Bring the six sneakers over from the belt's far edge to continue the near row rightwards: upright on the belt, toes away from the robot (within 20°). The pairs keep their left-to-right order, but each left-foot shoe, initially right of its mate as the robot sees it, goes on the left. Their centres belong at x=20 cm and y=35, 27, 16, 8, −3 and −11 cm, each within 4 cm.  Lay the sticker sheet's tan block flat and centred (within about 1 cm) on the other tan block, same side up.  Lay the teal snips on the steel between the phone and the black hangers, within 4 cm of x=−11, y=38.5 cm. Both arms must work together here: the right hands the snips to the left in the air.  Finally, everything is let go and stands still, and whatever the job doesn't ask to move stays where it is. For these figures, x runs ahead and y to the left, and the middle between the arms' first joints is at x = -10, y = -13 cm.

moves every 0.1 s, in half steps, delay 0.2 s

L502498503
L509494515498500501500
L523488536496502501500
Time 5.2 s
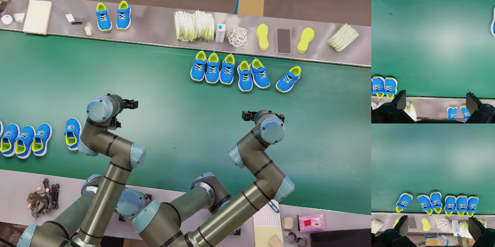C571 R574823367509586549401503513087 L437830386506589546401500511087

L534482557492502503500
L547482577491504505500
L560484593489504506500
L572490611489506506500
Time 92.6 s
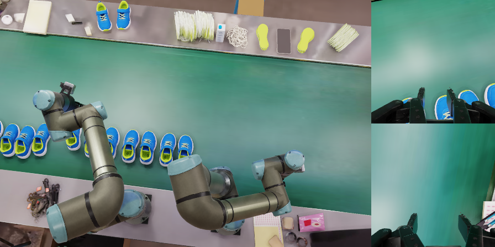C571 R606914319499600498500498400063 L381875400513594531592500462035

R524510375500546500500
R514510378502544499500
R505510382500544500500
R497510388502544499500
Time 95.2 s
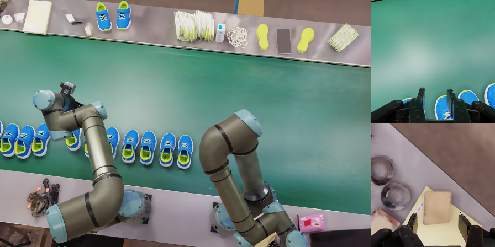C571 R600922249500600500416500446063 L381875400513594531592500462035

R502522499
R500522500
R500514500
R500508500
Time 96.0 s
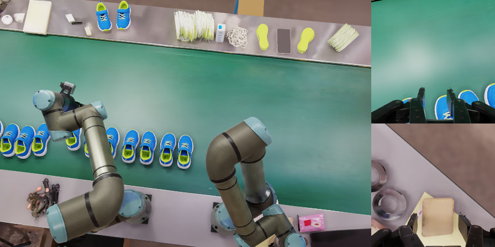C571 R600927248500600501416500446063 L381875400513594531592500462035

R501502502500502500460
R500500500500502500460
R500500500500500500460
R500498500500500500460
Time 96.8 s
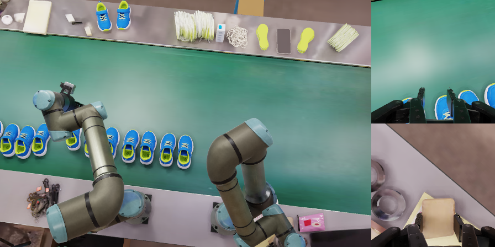C571 R600928248500600501415500447047 L381875400513594531592500462035

R502466499
R502476499
R502488499
hold
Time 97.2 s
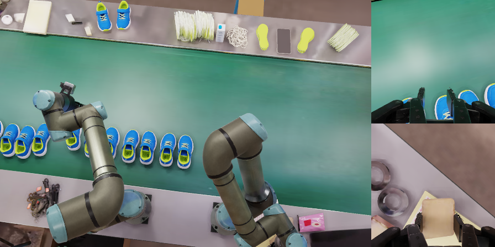C571 R600923248500600501415500447047 L381875400513594531592500462035

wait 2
R507500509499488498490
R515500519499474498490
R516500521500472500490
R516502523501472502490
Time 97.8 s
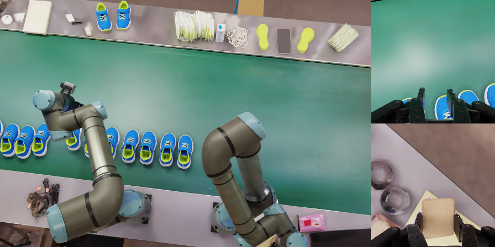C571 R602922249501600500419501441047 L381875400513594531592500462035

R517502522500472500490
R514502522500472500490
R516500521500472500490
R517502525500470500490
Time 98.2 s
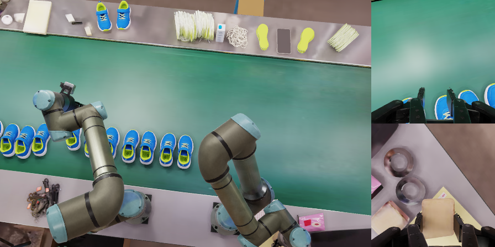C571 R605922254500600500431500428047 L381875400513594531592500462035

R517502522500470500490
R516502521500472500490
R517500522500470500490
R516500521500472500490
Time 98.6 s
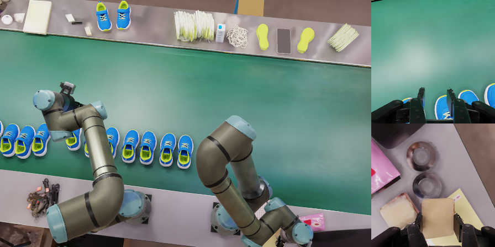C571 R607922257500600500444500417047 L381875400513594531592500462035

R514500522500472500490
R516502523500470500490
R516502523500472500490
R516502521500472500490
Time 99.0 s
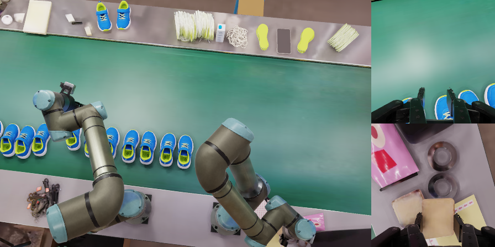C571 R610922262500600500461500408047 L381875400513594531592500462035

R517500522500470500490
R516500521500472500490
R516502521500474500490
R515502519500476500490
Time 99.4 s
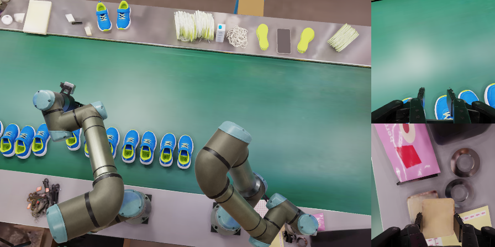C571 R613922266500600500479500402047 L381875400513594531592500462035

R516502521500474500490
R510500513500482500490
R505504506500490500490
R501506502
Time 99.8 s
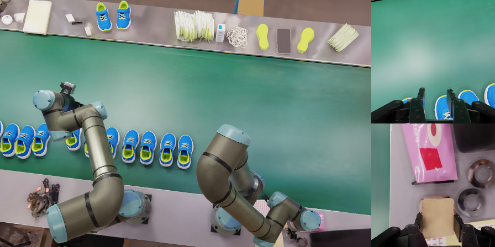C571 R616923269500600500493501400047 L381875400513594531592500462035

R500510500
R498512501
R498508501501500502518
R498504501501500502518
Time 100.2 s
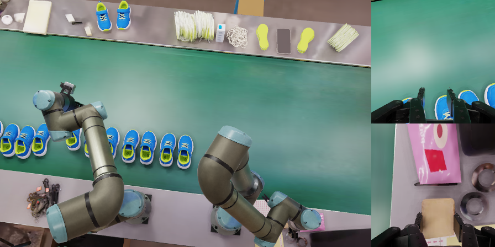C571 R616924269500600500494500400047 L381875400513594531592500462035

R498500501500500500518
R500500500500500500513
R500488500
R498478501
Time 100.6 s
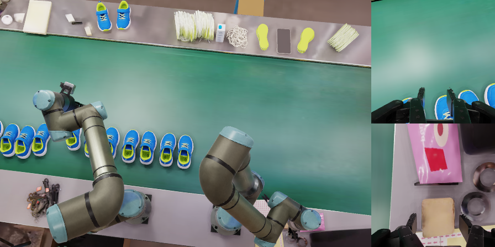C571 R616924269500600501494501400065 L381875400513594531592500462035

R500474500
R502472499500500500467
R502470499500500500467
R502472499499500498468
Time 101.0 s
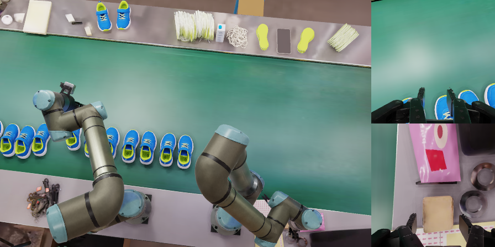C571 R616921270499600501494501400064 L381875400513594531592500462035

R500484500499548498485
R500494500500596500500
R500498500500632500500
R502500499498630501500
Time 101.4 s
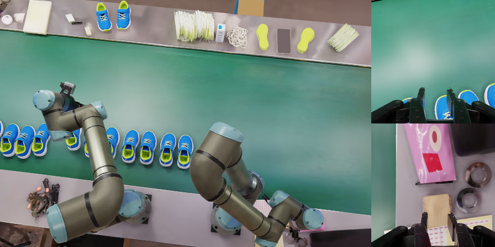C571 R616917269500600501468501405032 L381875400513594531592500462035

R502500499498582501500
R500502500500534500500
R500498500
R500500500
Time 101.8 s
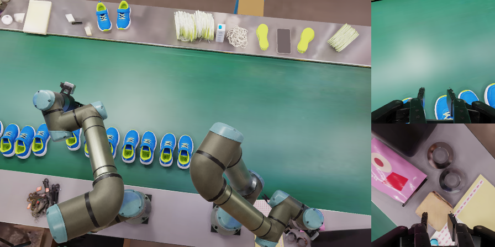C571 R616917269500600500422500437032 L381875400513594531592500462035

hold
hold
hold
hold
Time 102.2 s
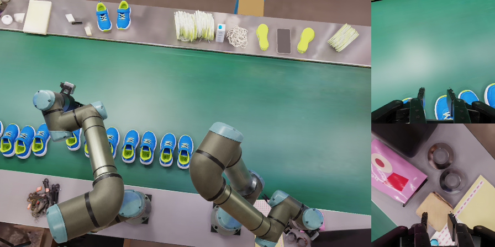C571 R616917269500600500422500437032 L381875400513594531592500462035

R486498521500504500500
R454498568500510500500
R421502607500514500500
R425506596500512500500
R460506549500508500500
R490502513
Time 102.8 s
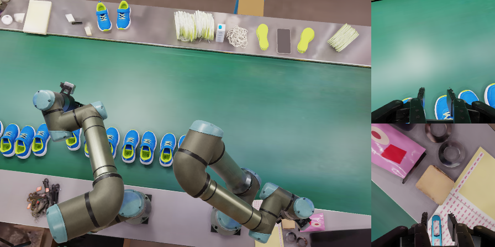C571 R605918284500600500418500443032 L381875400513594531592500462035

hold
hold
hold
R500512503500494500500
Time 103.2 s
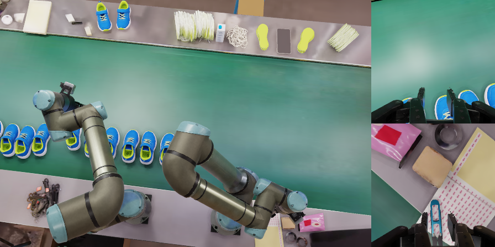C571 R604918285500600500417500444032 L381875400513594531592500462035

R499524506500490500500
R498532507498488501500
R498526507498492501500
R498526504
R498526501
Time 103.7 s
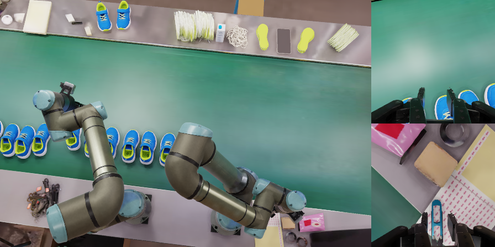C571 R604922287500600500421500439032 L381875400513594531592500462035

R499520498
R499512498
R502508499
R500510500
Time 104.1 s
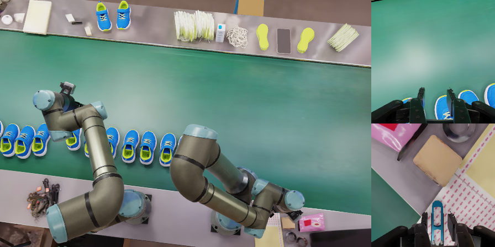C571 R604926287500600500421500439032 L381875400513594531592500462035

R500510500
R500506500500500500468
R500502500500500500468
R500498500500500500469
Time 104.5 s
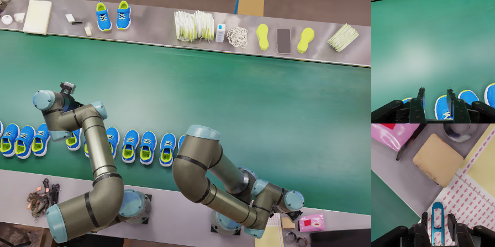C571 R604927287500600500421500439031 L381875400513594531592500462035

R500498500500500500483
R500498500500500500483
R502498499500500500483
R502486499
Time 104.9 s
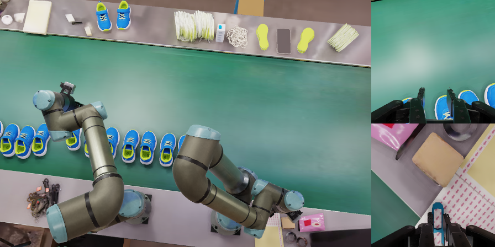C571 R603927287500600500421500439016 L381875400513594531592500462035

R502476499
R500466500
R500466500
R500466500
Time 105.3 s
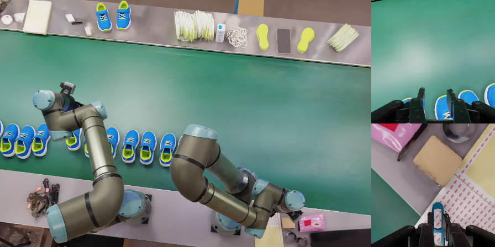C571 R604924287499600500421500439016 L381875400513594531592500462035

R500468500
R500474500
R500484500
R500494500
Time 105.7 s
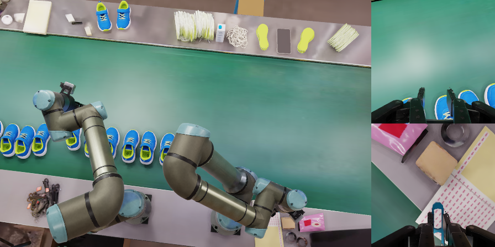C571 R603919287500600500421500439016 L381875400513594531592500462035

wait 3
R501498502
R506494508500496500490
R511486517500492500490
R515478529500488500490
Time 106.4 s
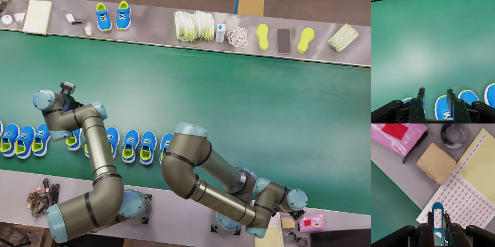C571 R604917287500600500421500439016 L381875400513594531592500462035

R518470542500486500490
R522464554500482500490
R523460566500478500490
R523456578500476500490
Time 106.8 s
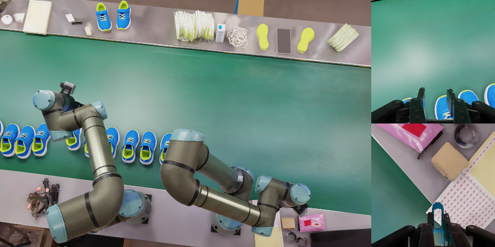C571 R607912294500600500427500432016 L381875400513594531592500462035

R519454592500474500490
R515450607500472500490
R508450621500468500490
R498448634501468502490
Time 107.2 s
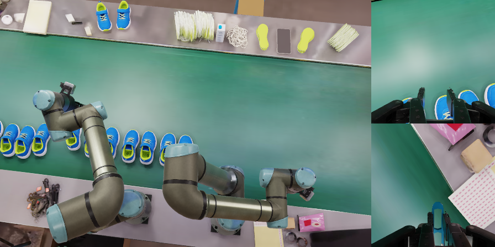C571 R611904307500600500437500422016 L381875400513594531592500462035

R483450645501466502490
R468450654500466500490
R450454663500464500490
R432456667498466501490
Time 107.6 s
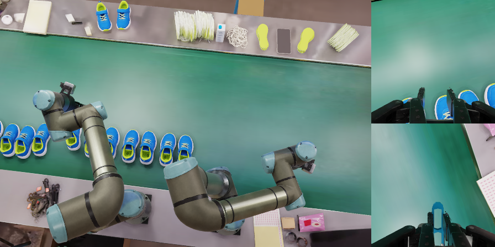C571 R609894336500600500457501410016 L381875400513594531592500462035

R414460666498466501490
R393462662500466500490
R374466654500466500490
R358468643500466500490
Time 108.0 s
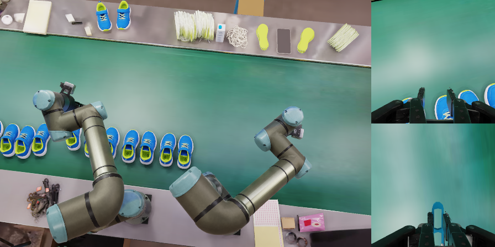C571 R597887362500600500475500403016 L381875400513594531592500462035

R347474632498468501490
R340478614500470500490
R338482598500472500490
R337484581500474500490
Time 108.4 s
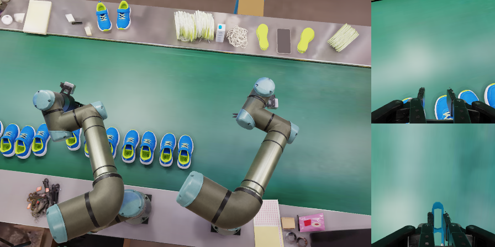C571 R567880391500600500498500400016 L381875400513594531592500462035

R345486565498476501490
R357490548500480500490
R376494536500482500490
R397496524500486500490
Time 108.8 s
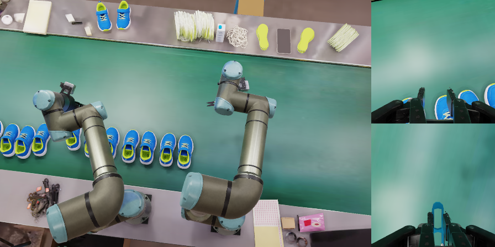C571 R542877403500600500512500401016 L381875400513594531592500462035

R424498516500490500490
R453500508
R480502503
R496502501
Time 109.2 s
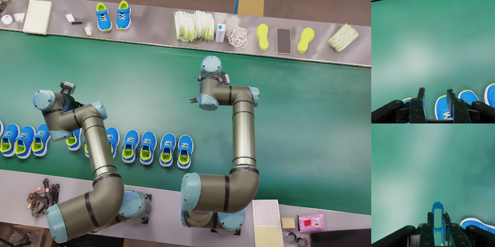C571 R524876407500600501521501402016 L381875400513594531592500462035

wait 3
L512500509502504499500
L544500527504512499500
L592498553506522498500
L645498572508532497500
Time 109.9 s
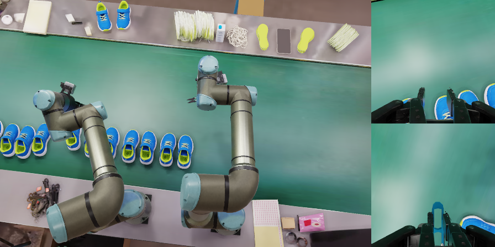C571 R523876407500600501521501402016 L383875402514594532591500459035

L691496579509542493500
L730498574511550491500
L761496558511556489500
L781494535511558489500
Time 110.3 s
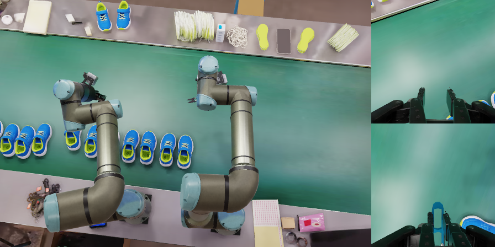C571 R523876407500600501521501402016 L415874415526591532579500438035

L786494506510560487500
L781494476509558488500
L762492453506556488500
L732492436506548488500
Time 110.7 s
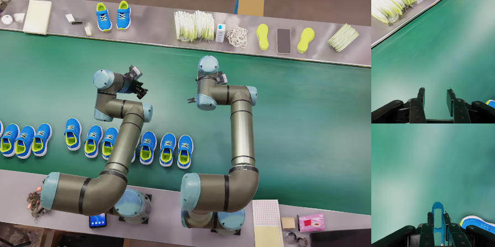C571 R523876407500600501521501402016 L460873419541587527555500416035

L688494432504542489500
L642496438501532492500
L586498458501520494500
L538500480500508497500
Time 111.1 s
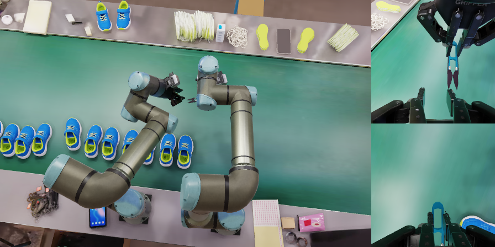C571 R523876407500600501521501402016 L500871408554583516527500404035

L509500495
hold
hold
hold
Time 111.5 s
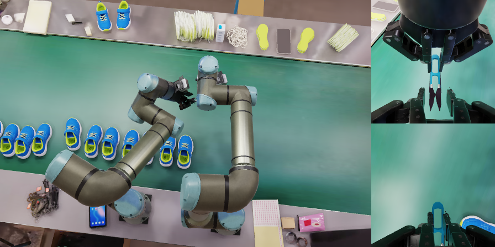C571 R523876407500600501521501402016 L508871404556582512521500402035

L504502502
L507506502
L507508502
L507508502
L504510502
L504510502
L503510500
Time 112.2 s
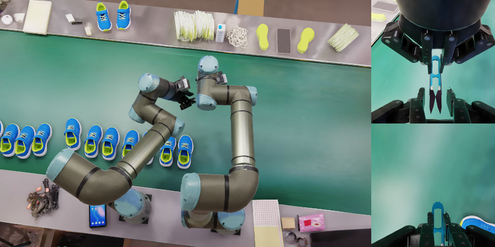C571 R523876407500600501521501402016 L509872405556582512521500402035

L503506500
L503506500
L503506500
L504506502
